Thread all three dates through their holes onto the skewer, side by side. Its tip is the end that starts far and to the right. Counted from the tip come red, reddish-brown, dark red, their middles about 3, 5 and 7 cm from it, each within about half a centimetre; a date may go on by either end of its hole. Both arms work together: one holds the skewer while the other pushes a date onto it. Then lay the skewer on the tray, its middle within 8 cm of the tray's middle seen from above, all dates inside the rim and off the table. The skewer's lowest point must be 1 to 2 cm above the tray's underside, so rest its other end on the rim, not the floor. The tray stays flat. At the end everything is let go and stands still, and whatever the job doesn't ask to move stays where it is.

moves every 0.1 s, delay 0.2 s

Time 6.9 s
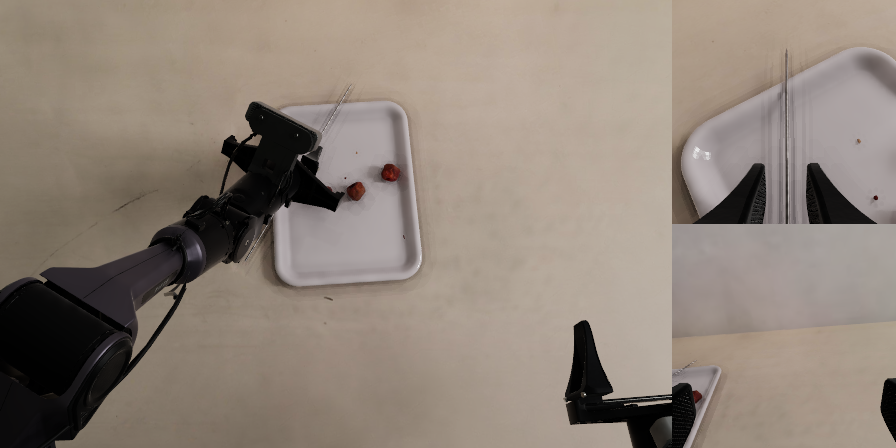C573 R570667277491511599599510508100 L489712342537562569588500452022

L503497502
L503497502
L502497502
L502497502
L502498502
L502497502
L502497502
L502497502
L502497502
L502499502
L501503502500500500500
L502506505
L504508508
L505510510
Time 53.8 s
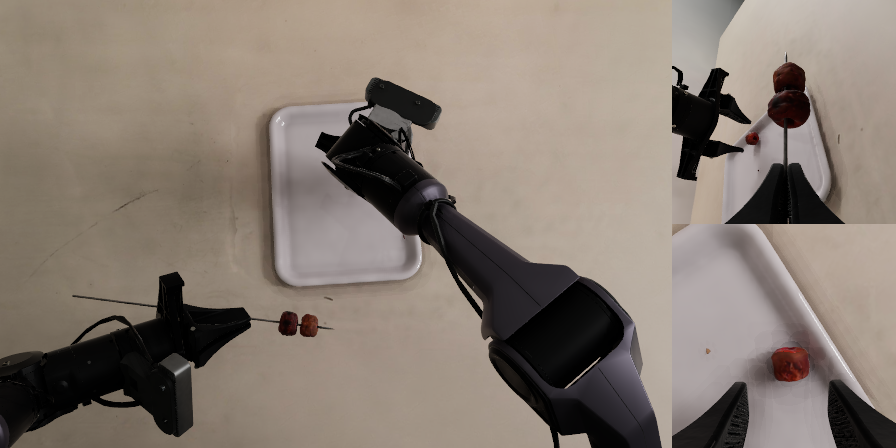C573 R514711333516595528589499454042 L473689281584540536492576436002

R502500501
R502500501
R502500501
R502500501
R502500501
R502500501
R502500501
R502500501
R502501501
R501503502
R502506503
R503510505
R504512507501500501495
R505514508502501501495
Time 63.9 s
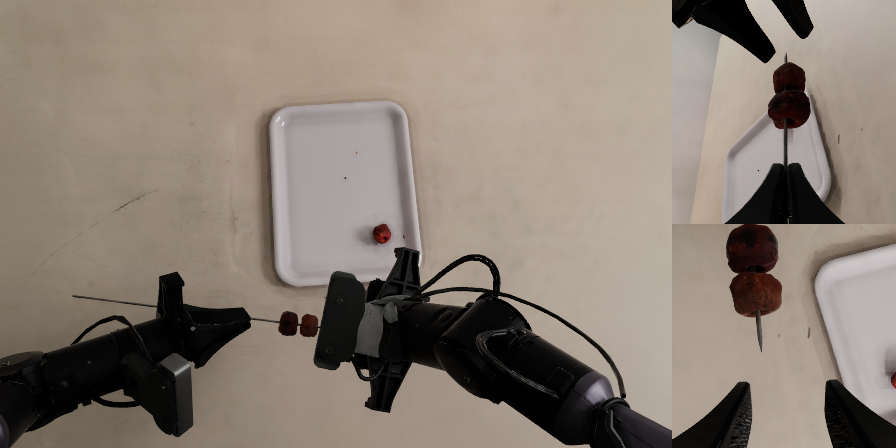C573 R504693282465591520527489596040 L473689281584540536492576436002

R518522558481551492500
R520525558483552491500
R519526548488545492500
R518527539491537493500
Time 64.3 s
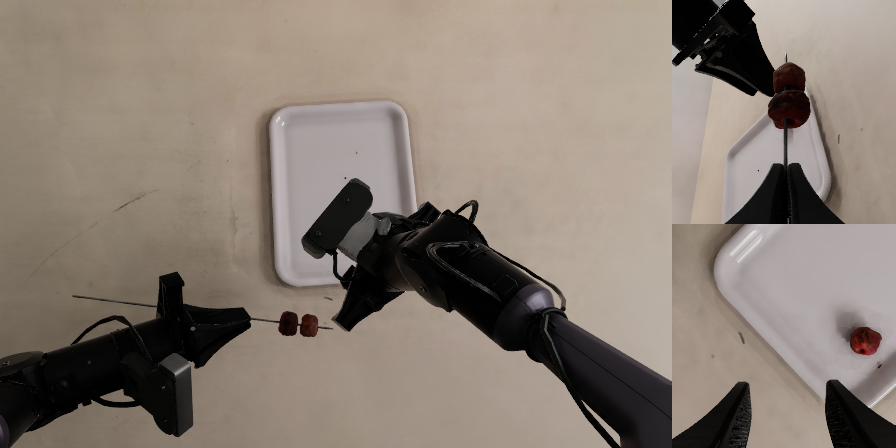C573 R508700301483597516573502569040 L473689281584540536492576436002

R514523525494525495500
R510519515496515497500
R506513507498508498500
R504508503499503498500
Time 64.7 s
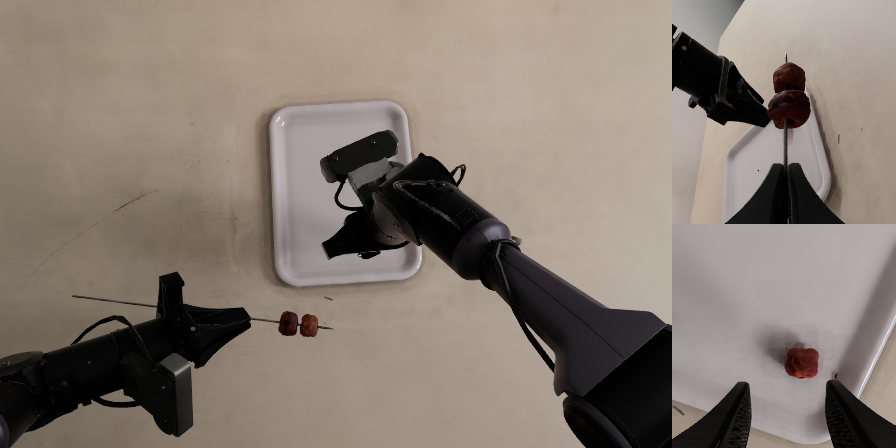C573 R512709312493599513591501541040 L473689281584540536492576436002

R502503503
R501500503
R501499502
hold
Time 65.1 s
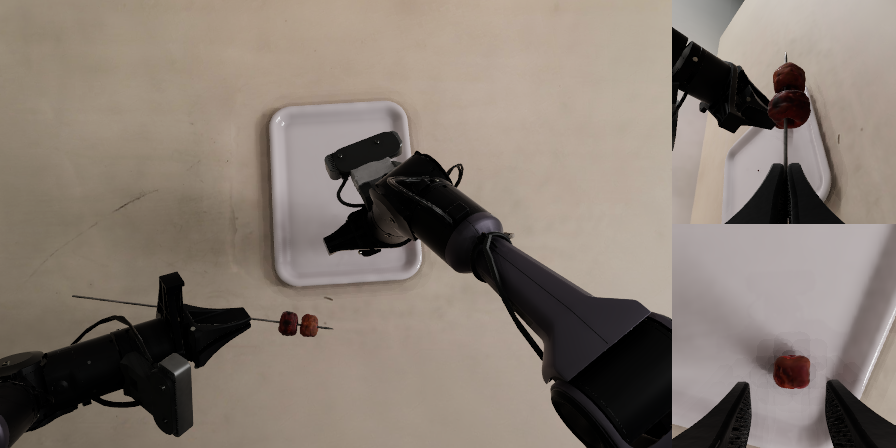C573 R512711312495599512592500539040 L473689281584540536492576436002

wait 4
R501502501
R500504501
R500509501
R500513503
R500516504500501501496
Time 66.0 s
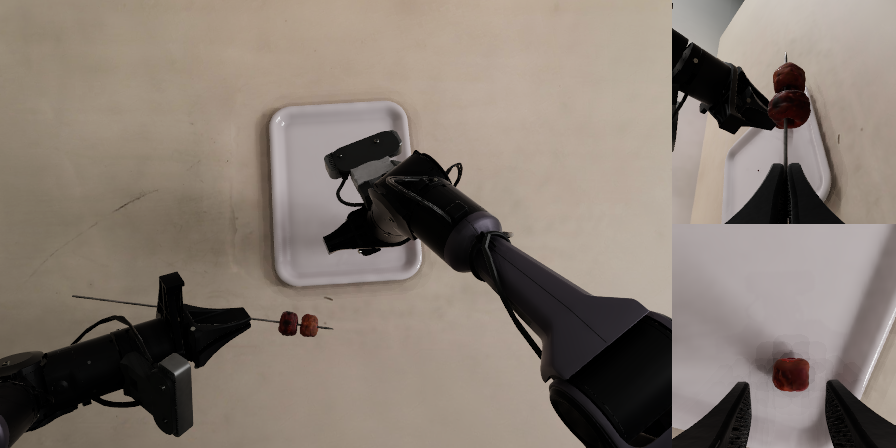C573 R512712313496599512592500539040 L473689281584540536492576436002

R501518503
R501517502500501500495
R501515500
R501511499
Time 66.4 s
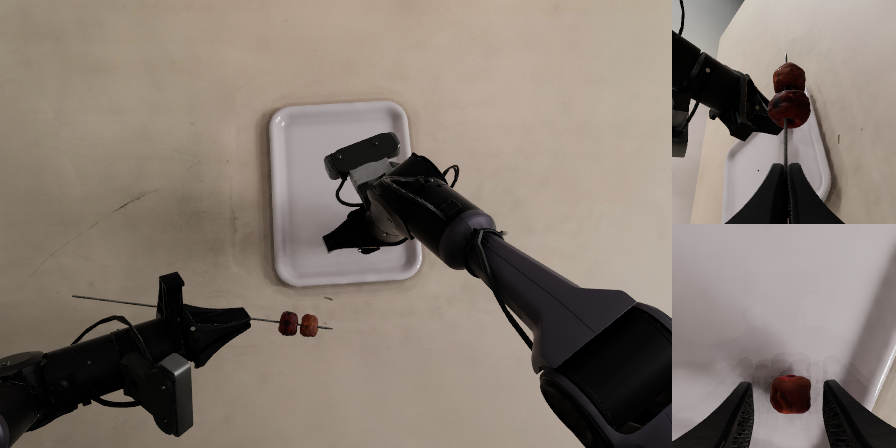C573 R512716314495599512592500538036 L473689281584540536492576436002

R501508499
R501506499
R501504499
R501503498
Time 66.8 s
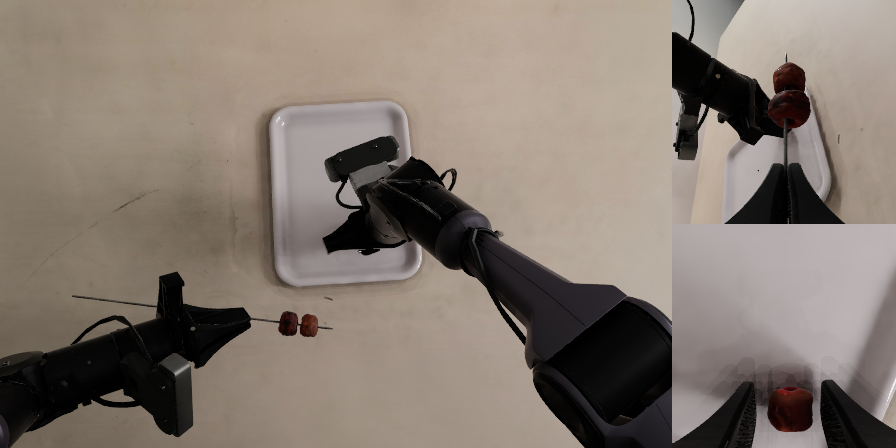C573 R512719314495599512593500538034 L473689281584540536492576436002

R501503498
R501503498
R501503498
R501503498
R501503498
R501502498
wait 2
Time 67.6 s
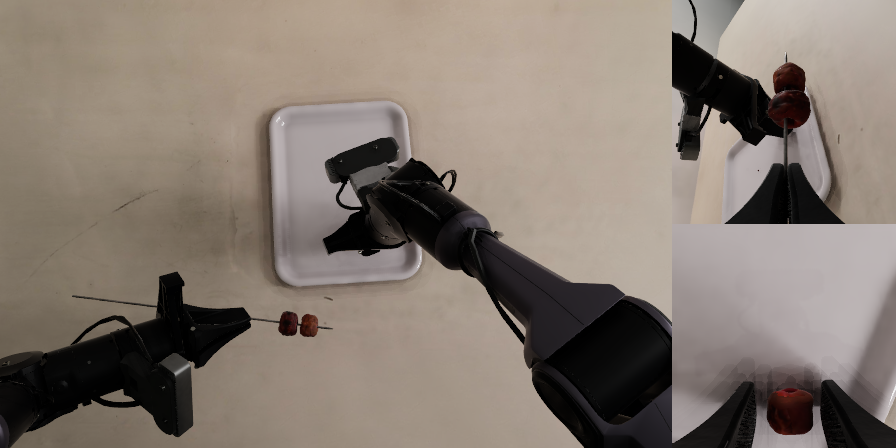C573 R512719314495599512593500538034 L473689281584540536492576436002

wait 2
R500500500500500500495
R500500500500500500495
R500500500500500500490
R500500500500500500490
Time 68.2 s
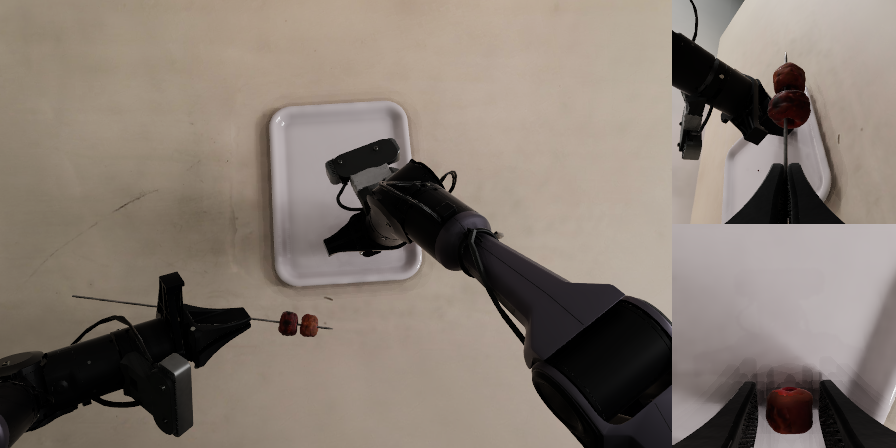C573 R512719314495599512593500538030 L473689281584540536492576436002

R500500500500500500490
R500500500500500500490
R500500500500500500495
R500500500500500500495
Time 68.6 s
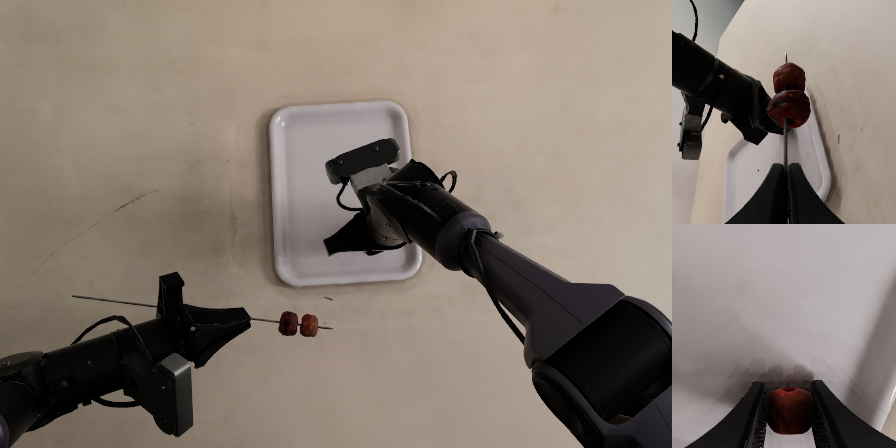C573 R512719314495599512593500538023 L473689281584540536492576436002

R500500500500500500495
R500500500500500500505
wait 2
R500497500
R500495499
R500488497500498500500
R501481495499497501500
R500472486498490503500
R499468478497484505500
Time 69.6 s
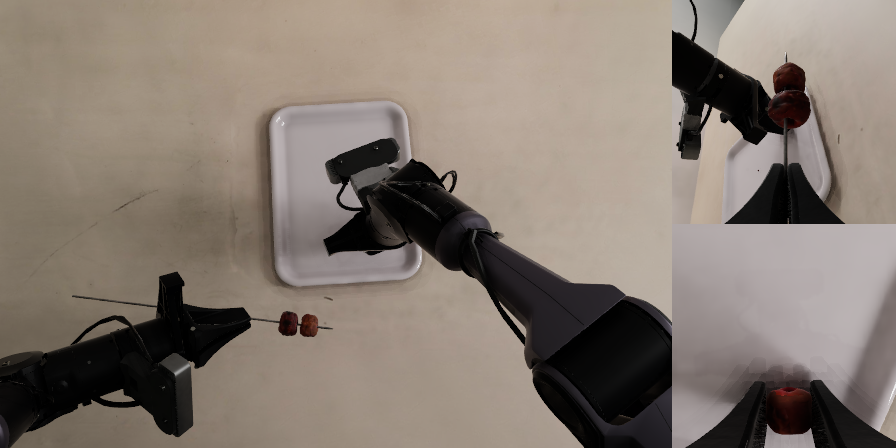C573 R512718314495599513592500538023 L473689281584540536492576436002

R498468466497474508500
R497470458498466510500
R495471452501460513500
R493471451505457516500
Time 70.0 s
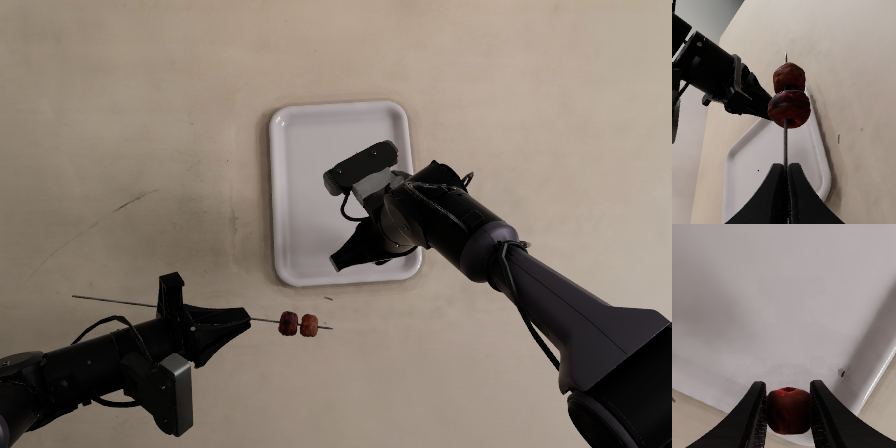C573 R512708305486599508580507559023 L473689281584540536492576436002

R491471452510457519500
R491471454513458520500
R490473459516462518500
R489475464517467517500
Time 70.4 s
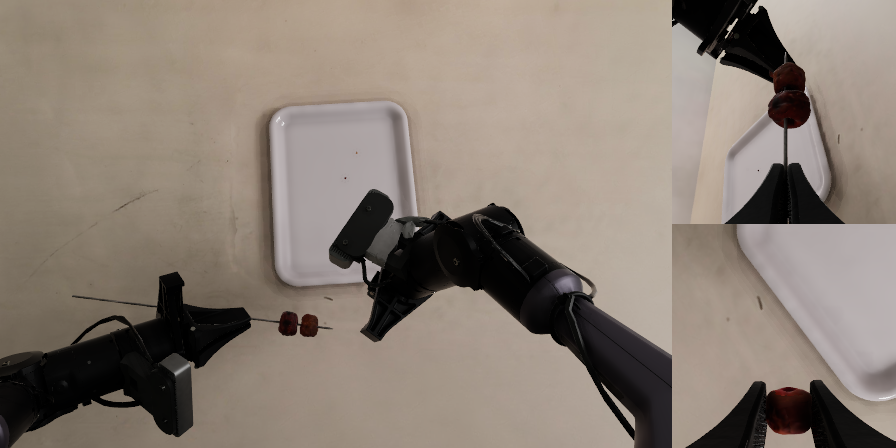C573 R511700288465594502542514590023 L473689281584540536492576436002

R486479473515475514500
R484482479513480511500
R483487488509488508500
R483491494505493505500
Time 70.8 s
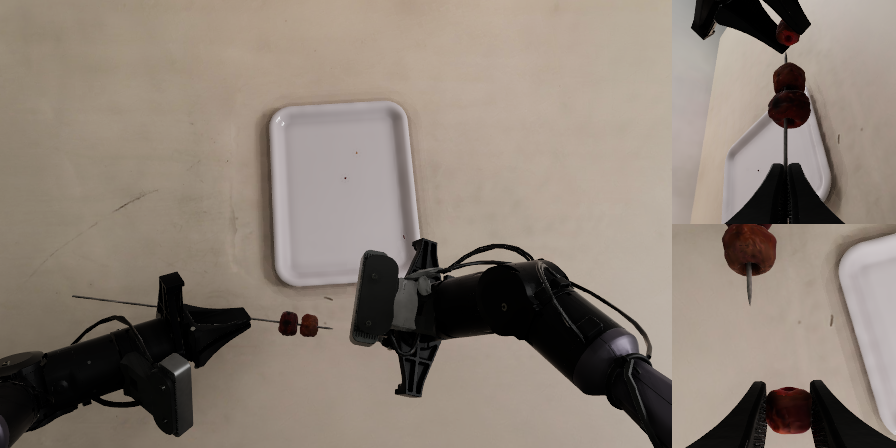C573 R508694278451587503510502599023 L473689281584540536492576436002

R486494498502497503500
R489495500501499503500
R492495501
R493495502
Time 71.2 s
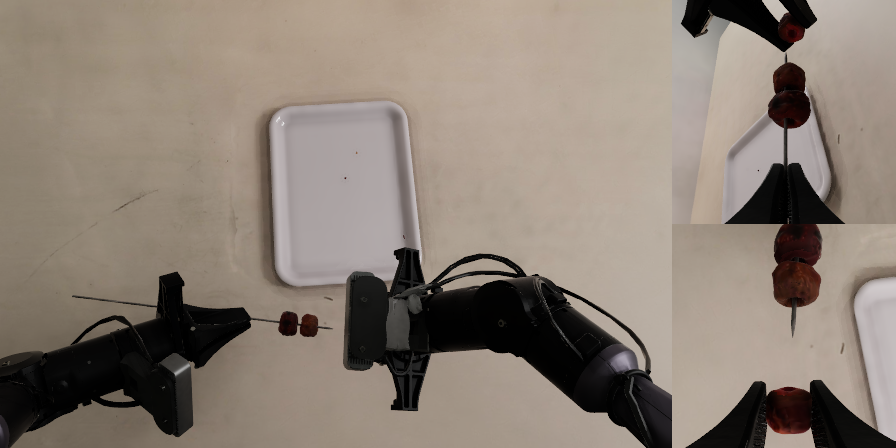C573 R504693276448586503504499600023 L473689281584540536492576436002

R494496501
R495496501
R495495501
R495496501
R495496501
R495496501
R495496501
R495496501
R496496501
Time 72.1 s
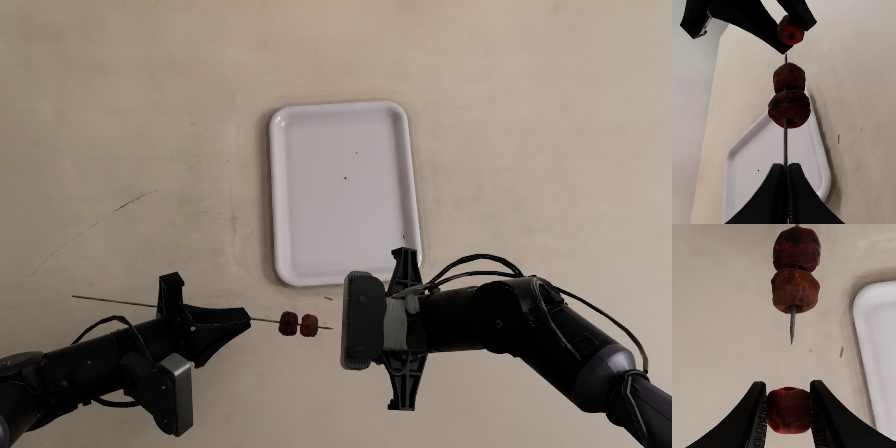C573 R504693277448585504505499600023 L473689281584540536492576436002

R497497500
hold
hold
hold
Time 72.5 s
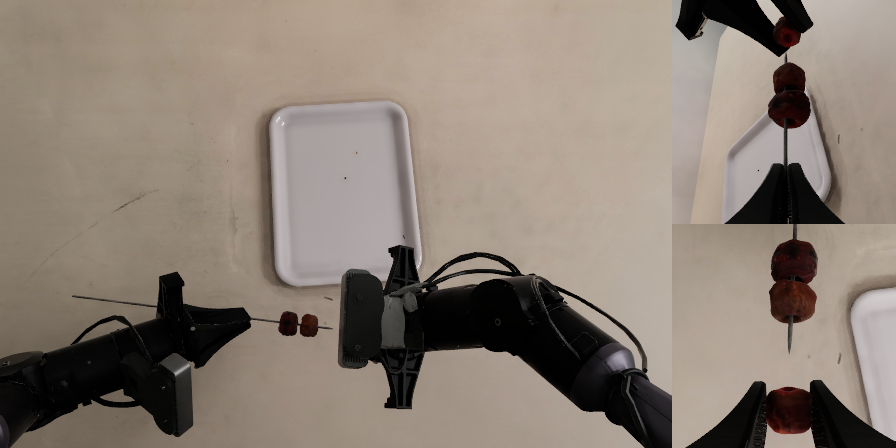C573 R502692277446584504504498600023 L473689281584540536492576436002

hold
R499500500
R498500500
R494499501
R492498501
R492499501
R495499501
R498501501
hold
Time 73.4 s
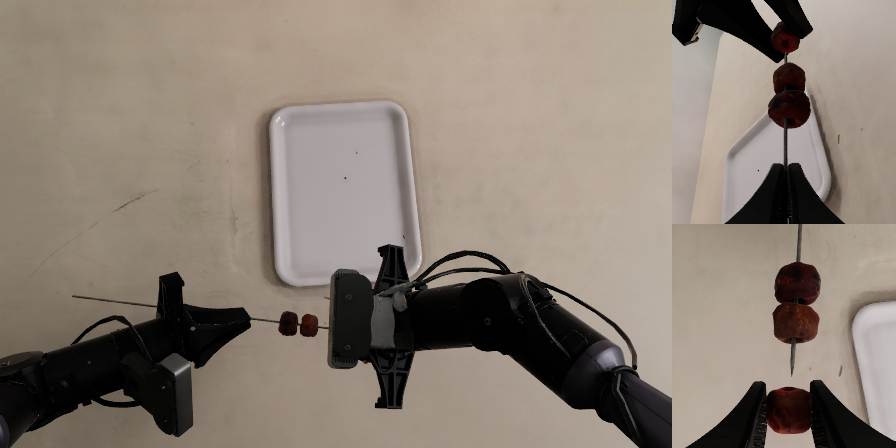C573 R499691277446584503504498600023 L473689281584540536492576436002

R501501501
R501501502
R502501502
R502501501
R502501501
R502501501
R502501501
R502501501
R502501501
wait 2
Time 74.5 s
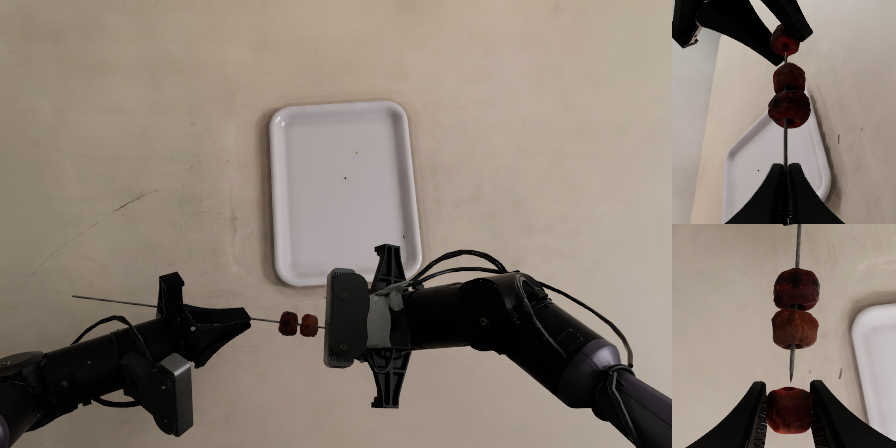C573 R499691277446584503504498600023 L473689281584540536492576436002

R500500500
R498500500
R494500501
R492500502
R488500502
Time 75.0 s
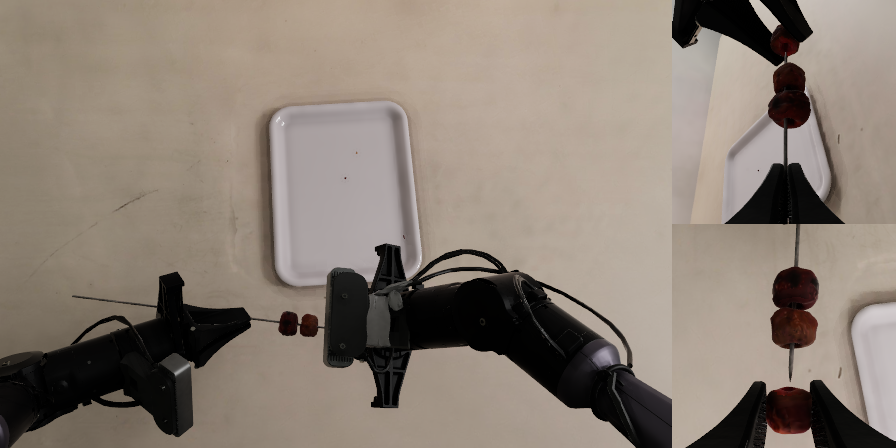C573 R499691277446584503504498600023 L473689281584540536492576436002

R487500502
R485500502
R484500502
R485499502
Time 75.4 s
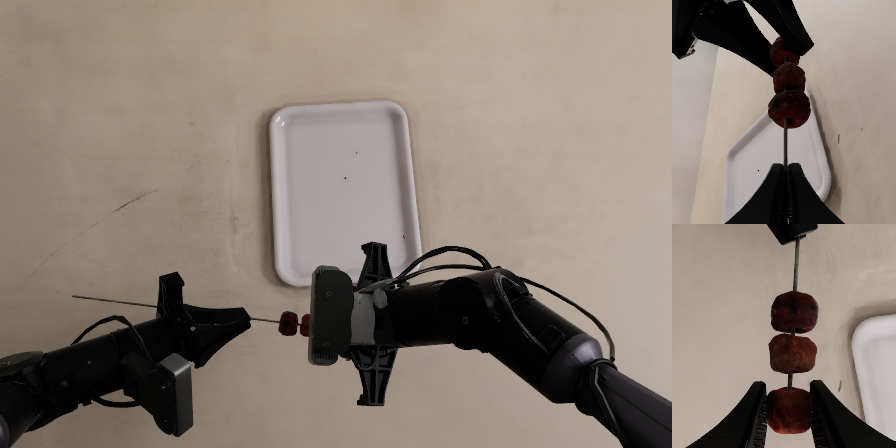C573 R495691278446584503504499600023 L473689281584540536492576436002

R486499502
R490500502
R493500501
R496500501
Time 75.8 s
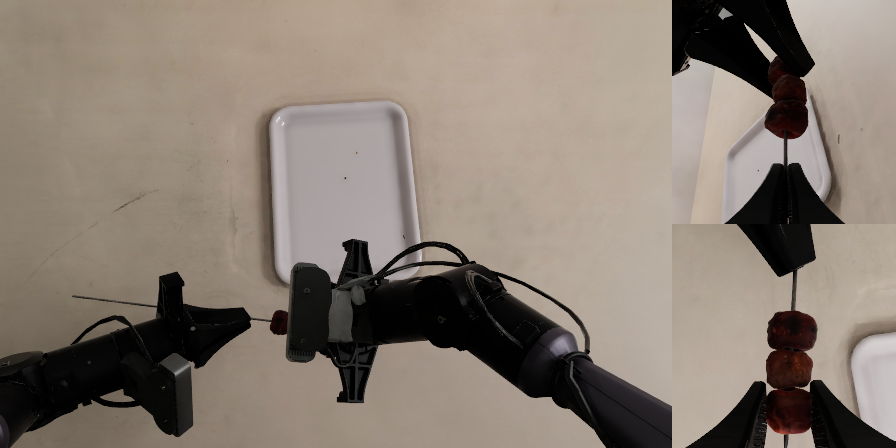C573 R490691278447584503504499600023 L473689281584540536492576436002

R498500501
hold
hold
hold
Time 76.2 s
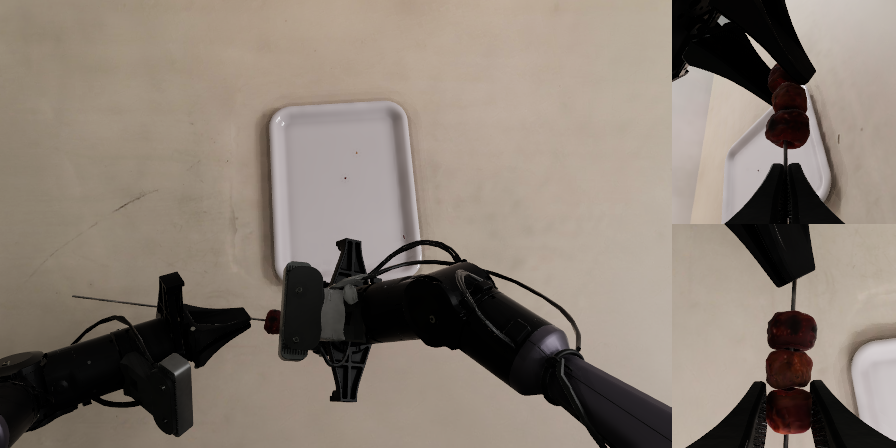C573 R489691278447584504504498600023 L473689281584540536492576436002

hold
hold
R499500500
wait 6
R500500500500500500540
R500500500500500500540
R502499500500500500528
R503499500500500500508
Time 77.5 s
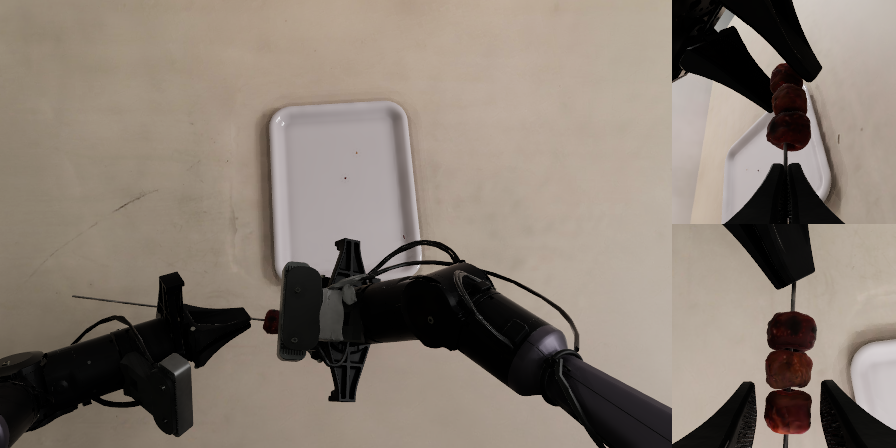C573 R489691278447584504504498600053 L473689281584540536492576436002

R508496499
R513492498
R523488499500501500500
R532486499499502500500
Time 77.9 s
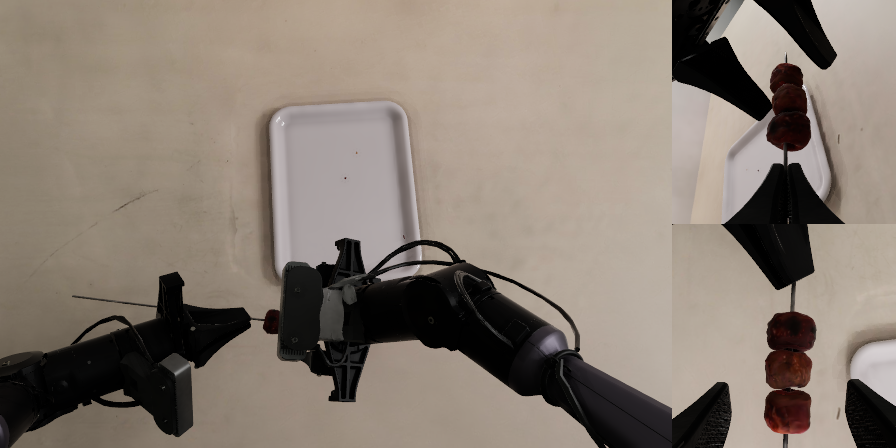C573 R489690279446584505505498600061 L473689281584540536492576436002

R543487505498507503500 L502501505498499500499
R550488510498512505500 L504502510496498500499
R556491520499521509500 L508505523491495501499
R559492526500527513500 L511507535487491501499
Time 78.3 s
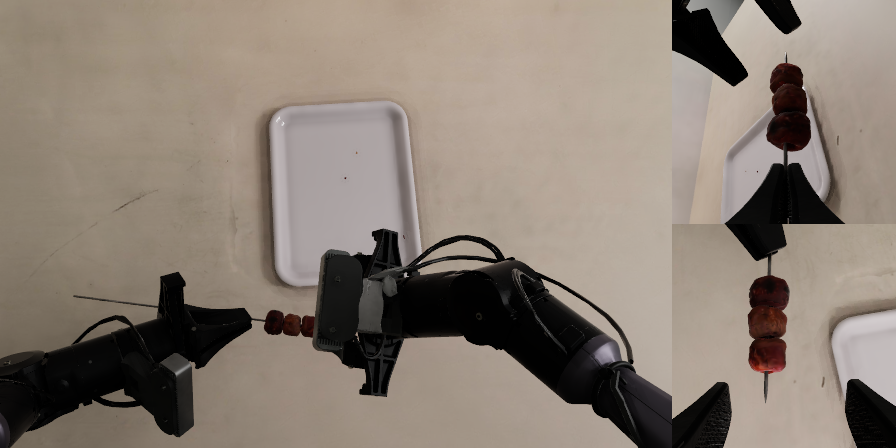C573 R501685282444583510514498599061 L474690281585540535492575435002

R562495533502533514500 L519511549480485500499
R564496538505536514500 L526514558476480499499
R557497534506533511500 L533518564471474496499
R551498528506529508500 L536522567468469494499
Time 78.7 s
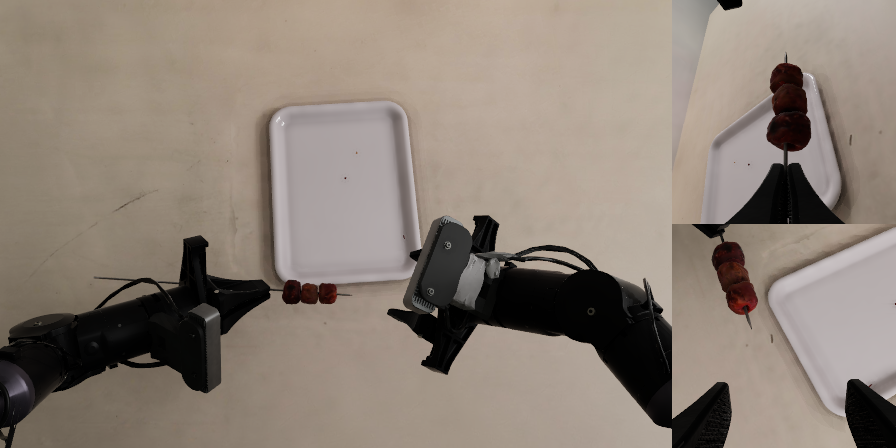C573 R522684292441574531547501588061 L481693294580548536499562421002

R537498518504520505500 L537526563467465490499
R526499511503514504500 L537528559467463488499
R514499505502507502500 L532529548471467487499
R506500501501503501500 L528528540474470487499
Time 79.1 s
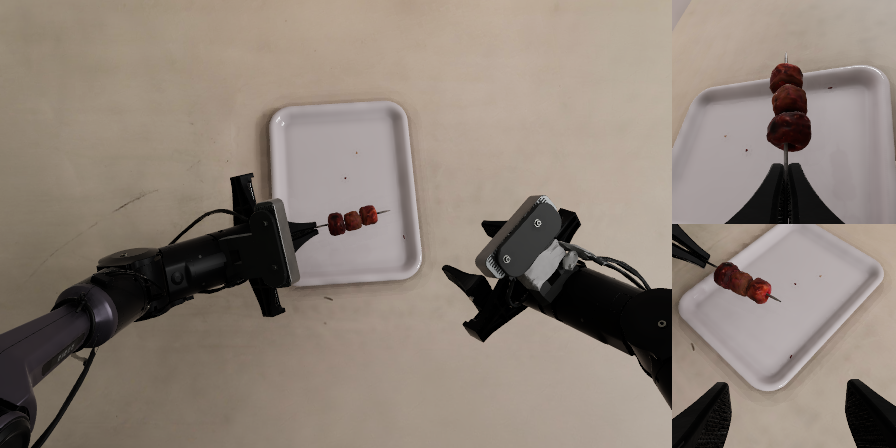C573 R536683300447569550569501572061 L494702314569557544532529410002

R502499499 L519525528482478489499
R501500498 L514521520487484492499
R501500497 L507515512494491495499
R501500497 L503511507498496498499
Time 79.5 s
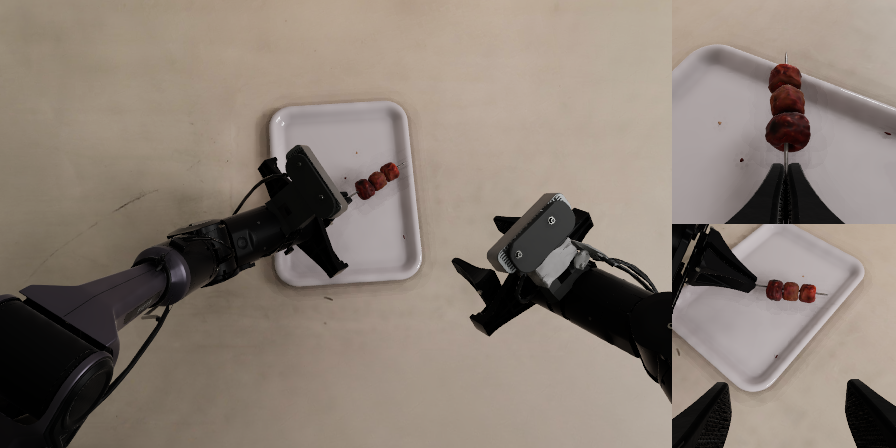C573 R537683300448568552571500570061 L502713324563561547558502419002

R501500497 L502506504
R501500498 L503502504
R501500498 L504499503
R501500497 L504497503503501498499
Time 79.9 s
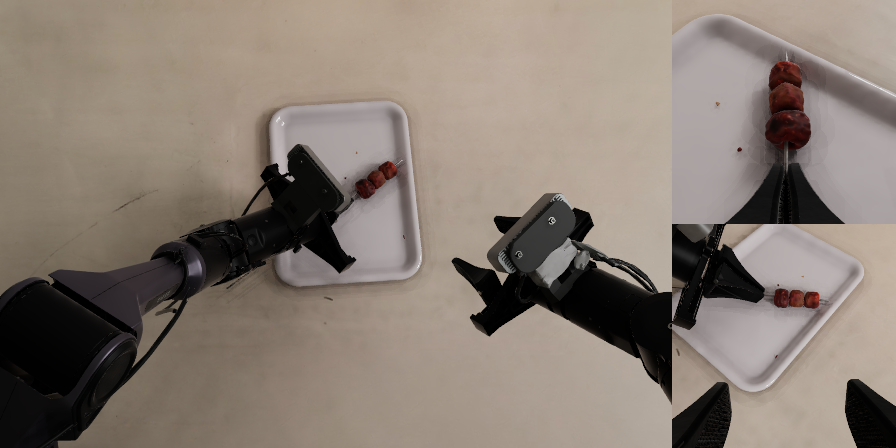C573 R537683300448568552571500570061 L501718325561563548562499422002

R501500498 L504497503
R501500498 L503497502
R501500498 L503497502
R501500498 L502497502
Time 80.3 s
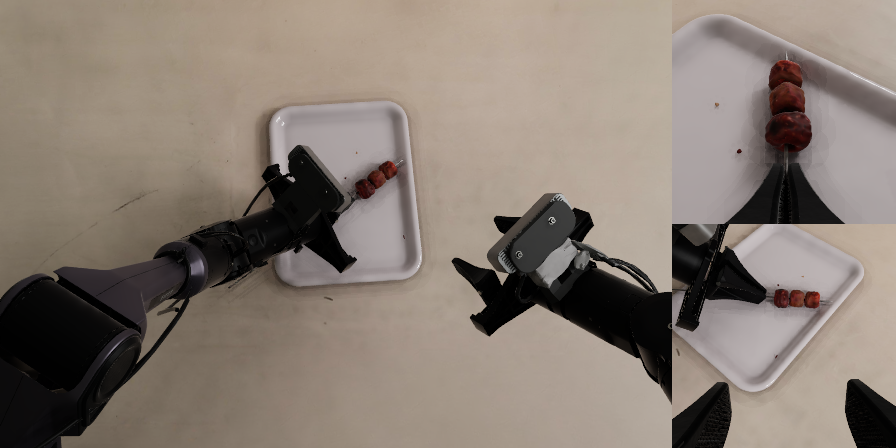C573 R537683300448568552571500570061 L502718326562562548562499422002

R501500498 L502496501
R501500498 L502496501
R500500498 L502496501
L502496501
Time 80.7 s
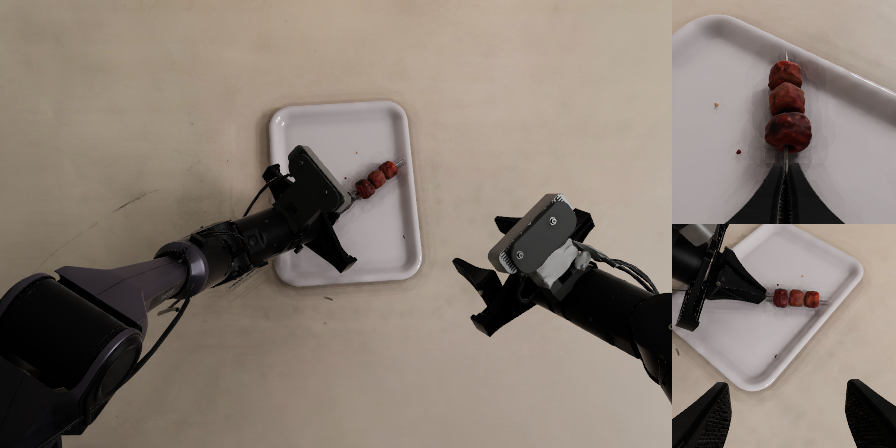C573 R537683300448568552571500570061 L502718326562562548562499422002

L502496501
L502496501
L502497501
L502498501
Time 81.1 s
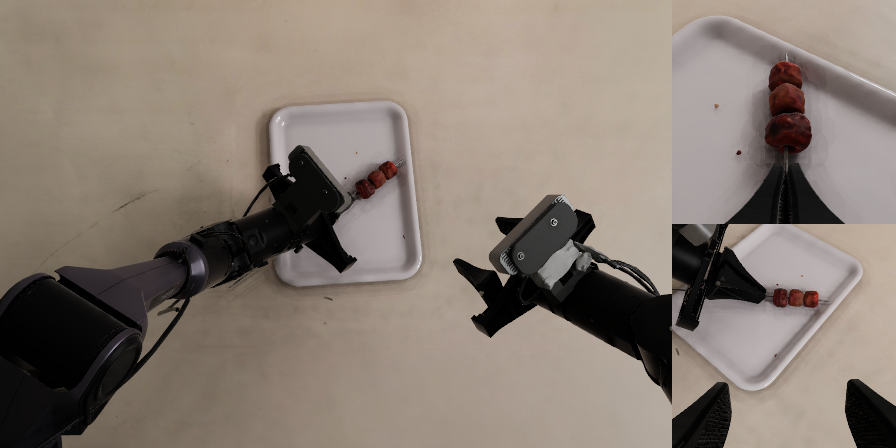C573 R537683300448568553572500570061 L502718326562561549562499421002

L501498501
L501498501
L501498501
L501498501
L501498501
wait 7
L500501499
L499502499
L498502499
L497503498
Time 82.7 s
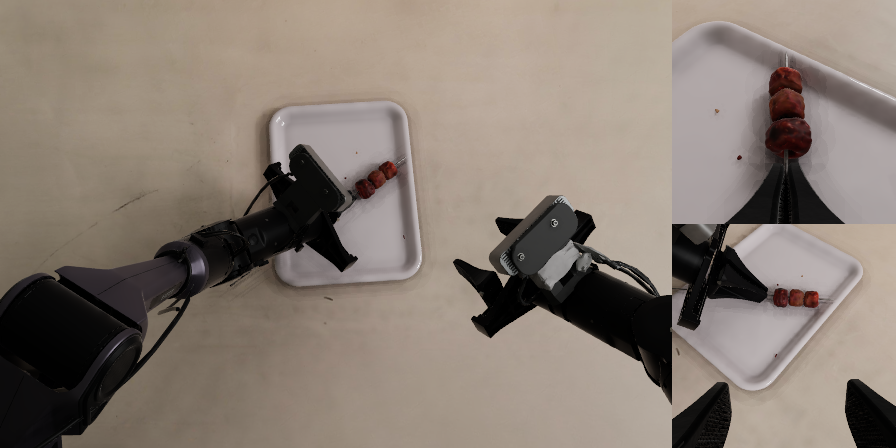C573 R537683300448568553571500570061 L502717326563561549562500421002

L496503498
L496504498
L496504498
L495504498
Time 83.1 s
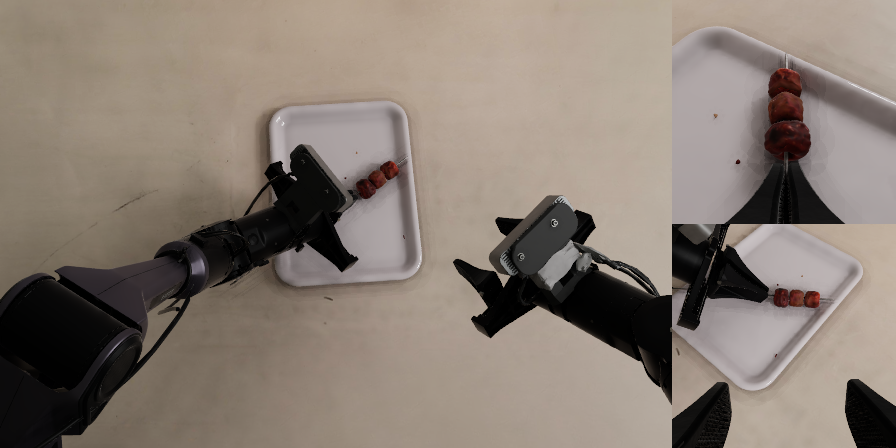C573 R537683300448568553571500570061 L503717326563560549561500421002

L495504498
L495504498
L496504498
L496504498
L495504498
L495504498
L495504498
L496504498
L496504498
L496504498
L495504498
L497504498
L499502499
L498503499
L497503499499499501499
L497504499
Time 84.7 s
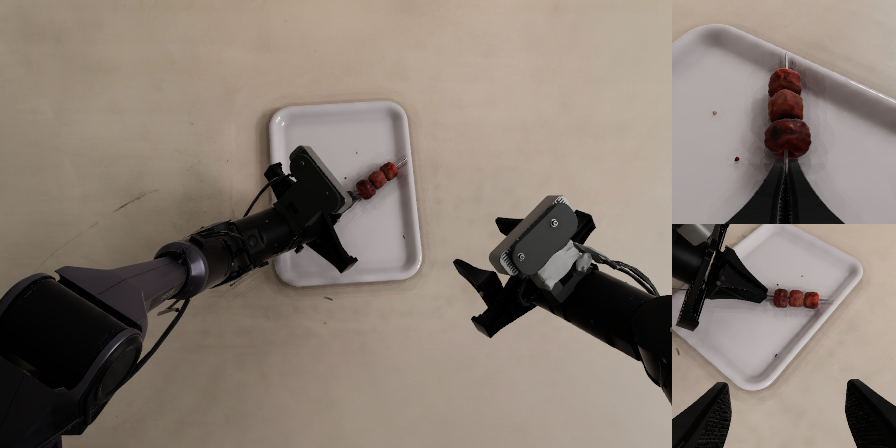C573 R537683300448568553571500570061 L503717326563560549561500421002

L497504499498499502499
L497504499
L497504499
L497504499
L497503499
L498503499
L498502499
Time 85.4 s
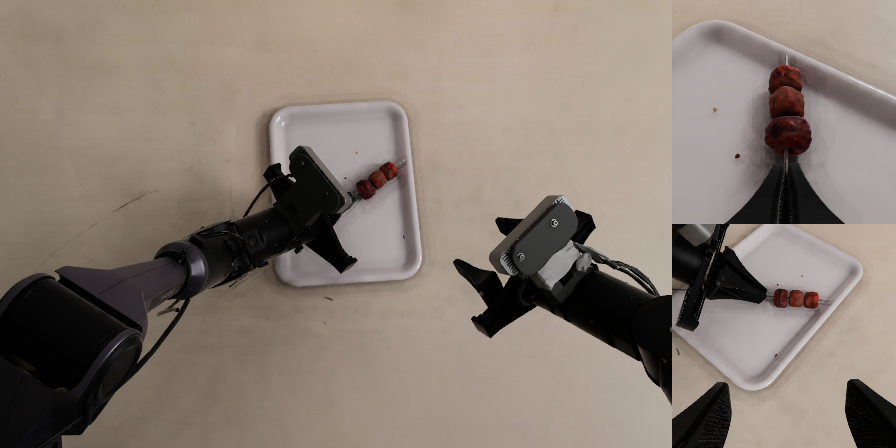C573 R537683300448568553571500570061 L502718326563561549561500421002

L498502500
L498502500
L498502500
L498502500
L498502500
L498501500
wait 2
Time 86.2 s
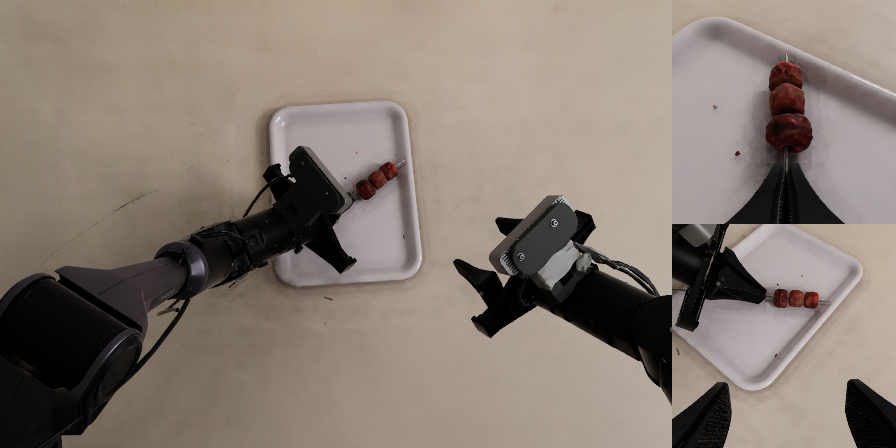C573 R537683300448568553571500570061 L502718325562561548561500421002

hold
L499501500500500501529
L499501500500500501529
L499501500500500500519
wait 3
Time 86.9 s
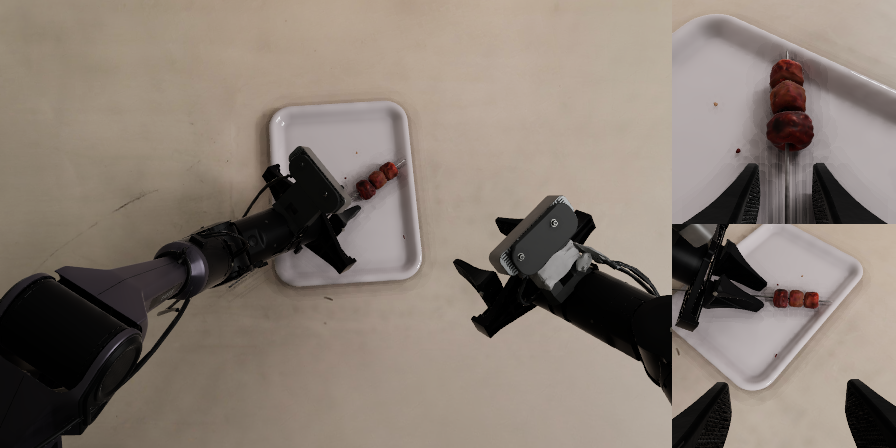C573 R537683300448568553571500570061 L502718325562562548562500421029

hold
L500497500
L501495499
L498488497
L494482495
L486475489
L480472484
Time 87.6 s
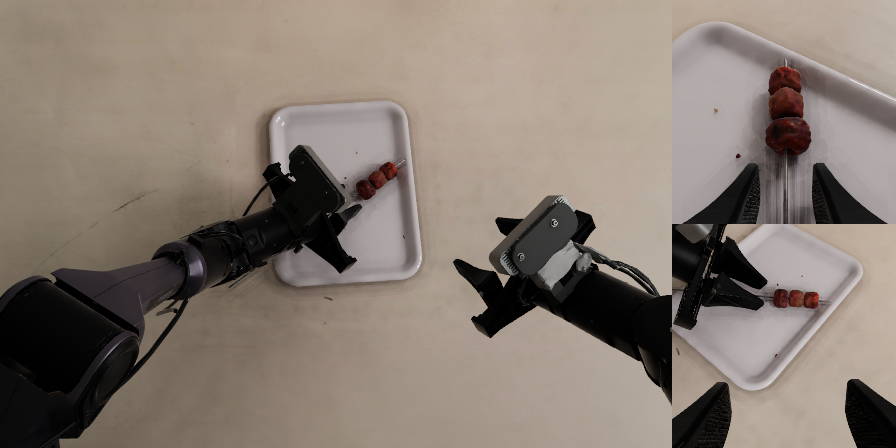C573 R537683300448568553571500570061 L502715325563560548561500421029

L476473482
L475475481
L480483485
L484489488
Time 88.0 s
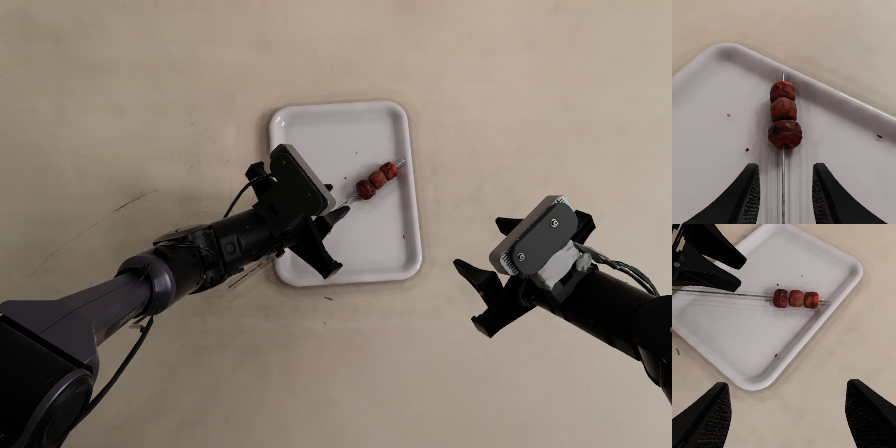C573 R537683300448568553571500570061 L496704320564560548560500420029

L490496493
L493500496
L495502499
L496503499
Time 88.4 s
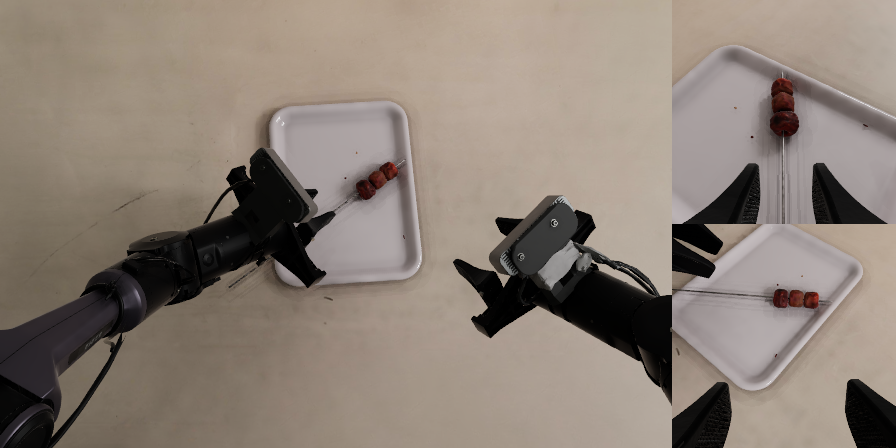C573 R537683300448568553571500570061 L493701317564560548560500420029

L497502500
L497502499
L498501500
L498501500
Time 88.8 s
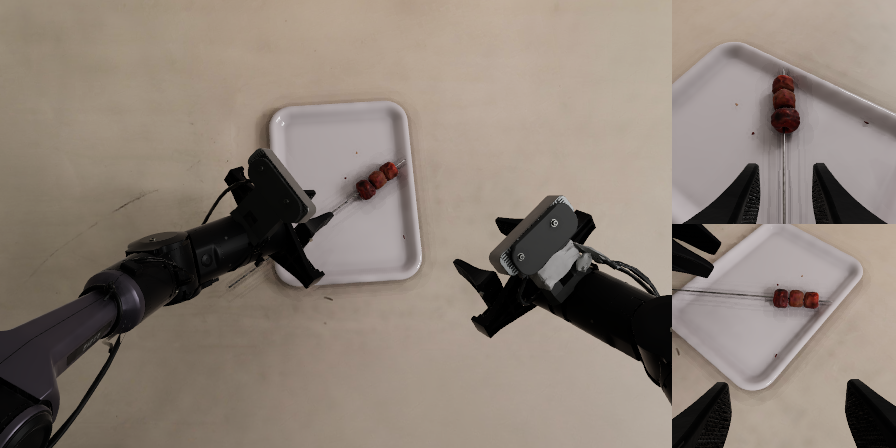C573 R537683300448568553571500570061 L493701317563561548561500420029

L498501500
L498501500
L498501500
L498501500
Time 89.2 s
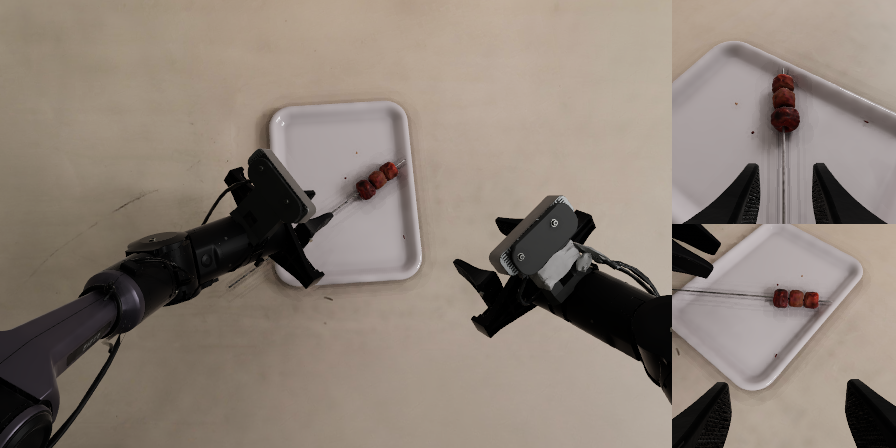C573 R537683300448568553572500570061 L493701317563561548561500420029

L498501500
L498501500
hold
hold
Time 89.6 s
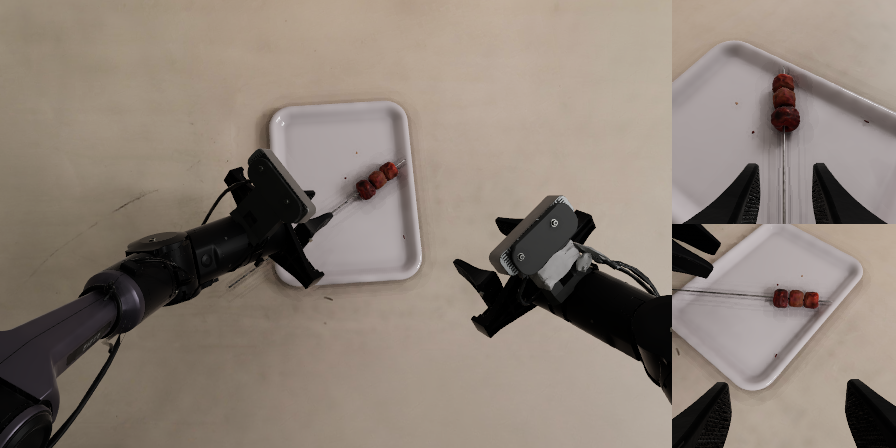C573 R537683300448568553572500570061 L493701317563561548561500421029

hold
hold
hold
hold
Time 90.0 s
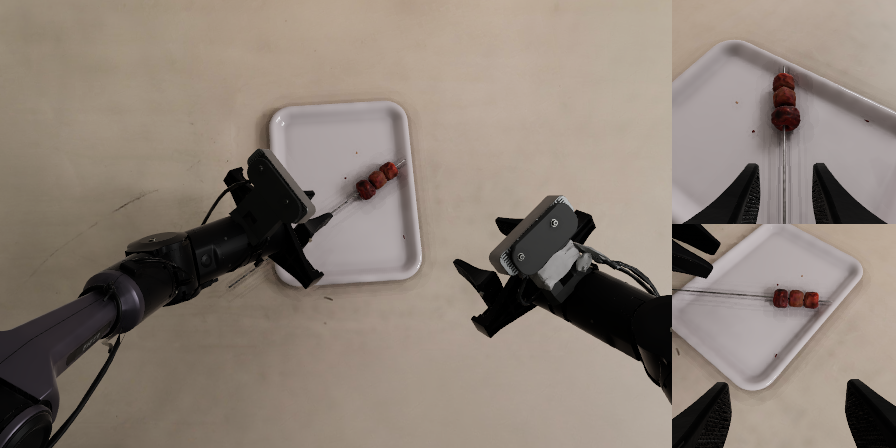C573 R537683300448568553572500570061 L493701317563561548561500421029

done
